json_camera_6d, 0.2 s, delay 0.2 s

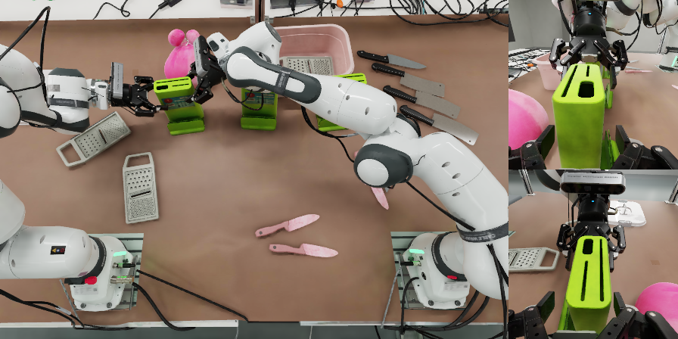R -224 -262 1003, -79 32 53, -17 -93 32, 77. L -298 -242 1028, 94 -2 34, 14 94 -32, 76. Camera 1035, -1 -32 -95
{"right": {"position": [-0.224, -0.262, 1.003], "rotation": [-0.594, -0.163, -0.788, -0.165, -0.933, 0.319], "gripper": 0.077}, "left": {"position": [-0.298, -0.242, 1.028], "rotation": [0.312, -0.351, -0.883, 0.140, 0.936, -0.323], "gripper": 0.076}}

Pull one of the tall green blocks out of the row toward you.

{"right": {"position": [-0.227, -0.266, 1.007], "rotation": [-0.597, -0.173, -0.784, -0.149, -0.936, 0.320], "gripper": 0.066}, "left": {"position": [-0.297, -0.245, 1.036], "rotation": [0.328, -0.350, -0.878, 0.148, 0.937, -0.318], "gripper": 0.066}}
